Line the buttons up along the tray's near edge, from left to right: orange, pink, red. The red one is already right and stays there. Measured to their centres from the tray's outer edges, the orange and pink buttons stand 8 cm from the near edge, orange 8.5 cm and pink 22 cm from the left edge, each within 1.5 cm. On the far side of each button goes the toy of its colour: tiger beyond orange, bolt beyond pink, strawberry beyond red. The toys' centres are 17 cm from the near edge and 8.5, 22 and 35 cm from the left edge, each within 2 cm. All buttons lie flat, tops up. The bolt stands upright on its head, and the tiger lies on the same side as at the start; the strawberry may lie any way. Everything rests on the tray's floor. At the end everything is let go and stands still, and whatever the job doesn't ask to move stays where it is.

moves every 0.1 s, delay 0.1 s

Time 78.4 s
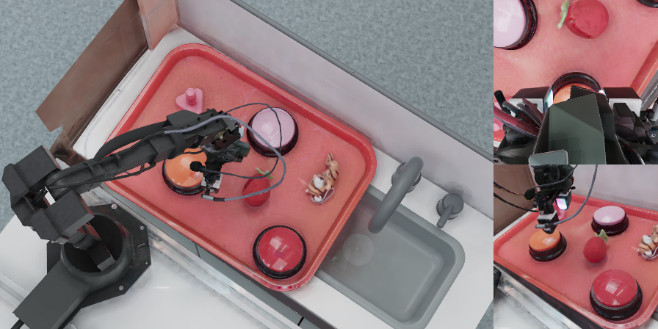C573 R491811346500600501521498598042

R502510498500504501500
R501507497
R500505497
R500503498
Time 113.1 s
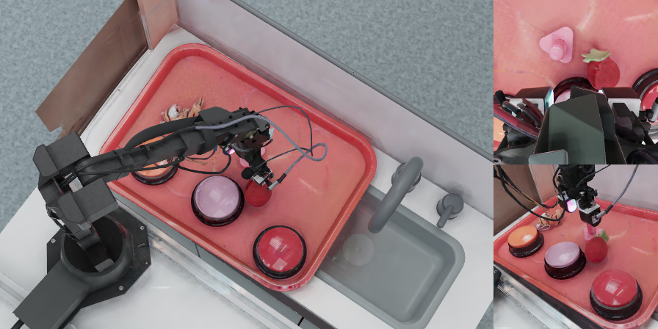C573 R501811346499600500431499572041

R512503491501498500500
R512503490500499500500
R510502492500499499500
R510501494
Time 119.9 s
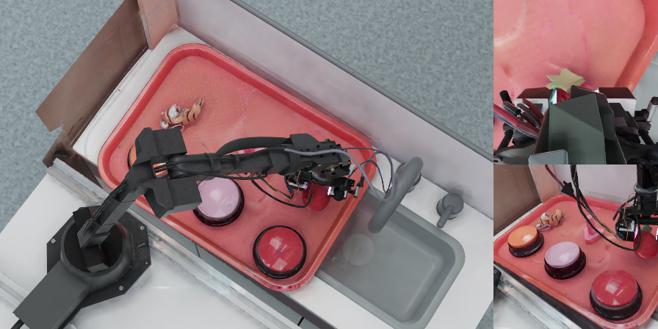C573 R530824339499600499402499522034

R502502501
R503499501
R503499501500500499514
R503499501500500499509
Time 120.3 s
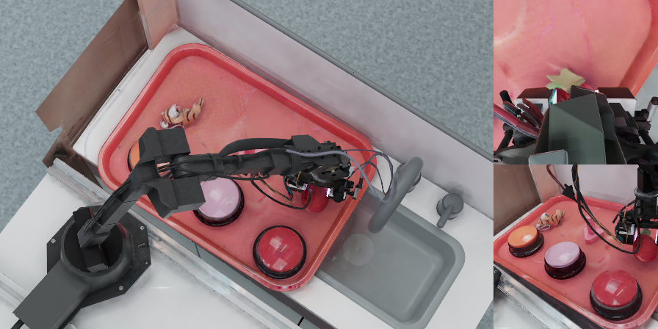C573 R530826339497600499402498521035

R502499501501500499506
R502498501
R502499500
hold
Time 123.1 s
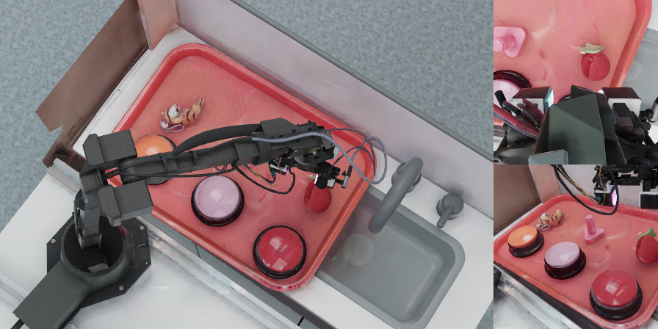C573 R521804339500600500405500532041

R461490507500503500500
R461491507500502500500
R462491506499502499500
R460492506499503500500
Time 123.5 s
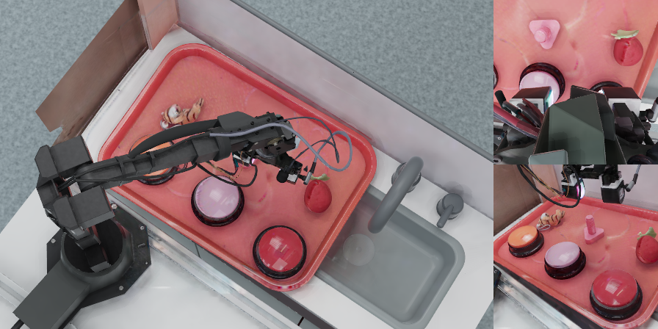C573 R507800341500600500408500540041

R459493505500502500500
R460493505500502500500
R460492504499502500500
R461492505499502500500
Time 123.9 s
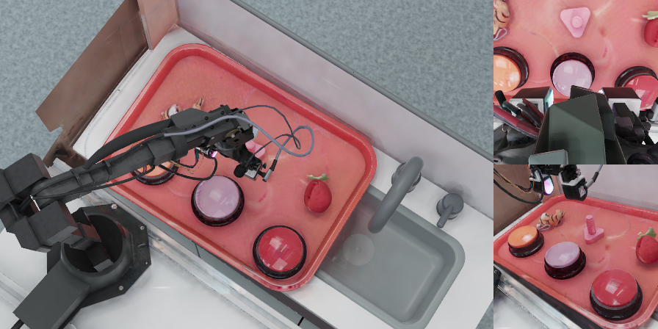C573 R493797342500600501412499547042

R461493505500502500500
R460493504500501500500
R461493503499501500500
R461493504500501499500
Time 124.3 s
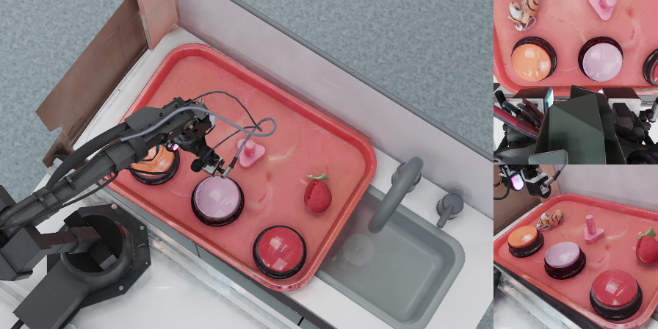C573 R479794344499600501416499555042

R463495503500500499500
R468496502499499500500
R474497502499499500500
R484499501
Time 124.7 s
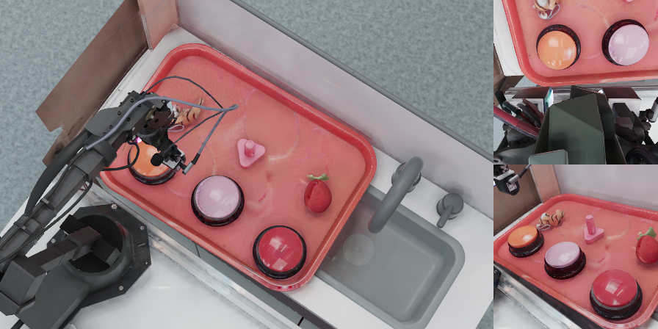C573 R466791345499600501420499560042

R487499500
R487499499499500500500
R486500499
R487500498499499500500
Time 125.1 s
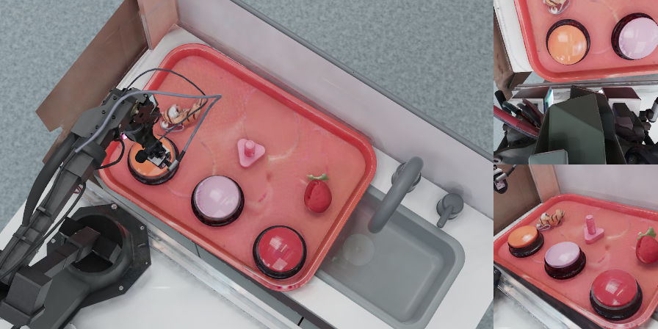C573 R462790346499600502421498561042

R489500498
R490500498
R490501498498499500500
R490501498
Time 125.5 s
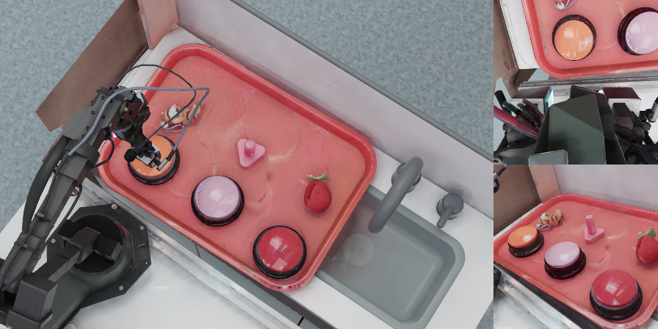C573 R458789346499600502421498562042

R493501498
R496501498
R498502498
R498502497
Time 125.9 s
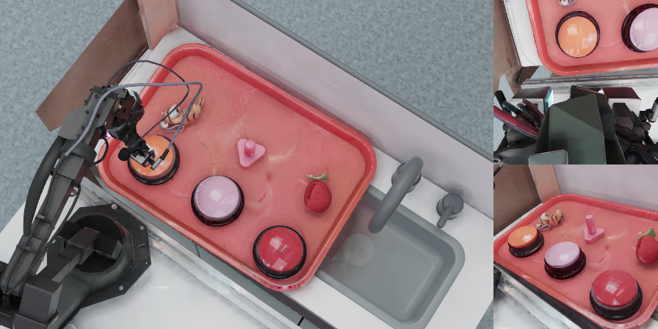C573 R456789346499600501421498561042

R498502498
R498502498
R498501498
R499501498
hold
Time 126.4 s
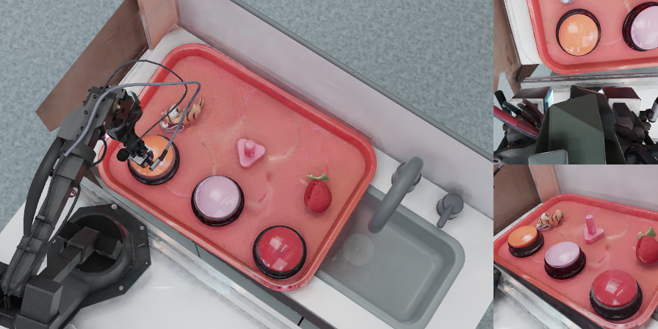C573 R456789346499600501421499561042

hold
hold
hold
hold
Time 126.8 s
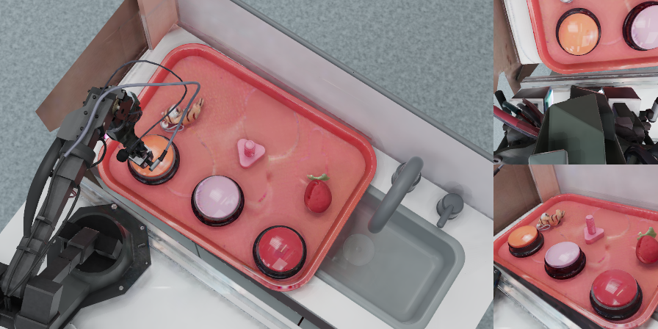C573 R456789346499600501420499561042

hold
hold
hold
hold
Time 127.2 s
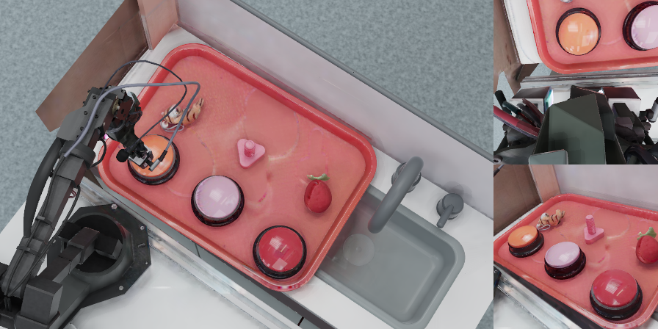C573 R456789346499600500420499561042

hold
hold
hold
hold
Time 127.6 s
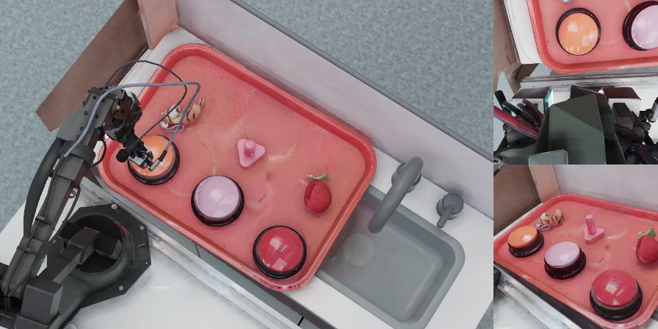C573 R456789346499600500421499561042

done
